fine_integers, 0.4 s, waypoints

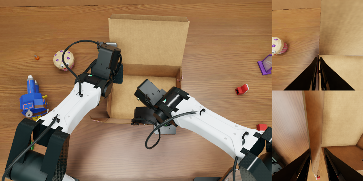R 215 -58 83, 7 -5 -100, 99 -8 7, 30. L 411 118 106, 62 -5 -78, -8 -100 -1, 5. Camera 23 42 902, 35 -1 -94, -3 -100 0
21535,-5823,8320,22462,20760,316,3021,41121,11849,10557,29421,-1240,10321,487

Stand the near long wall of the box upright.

23567,-5324,8999,23070,21231,-7,3014,41121,11849,10557,29421,-1240,10321,0
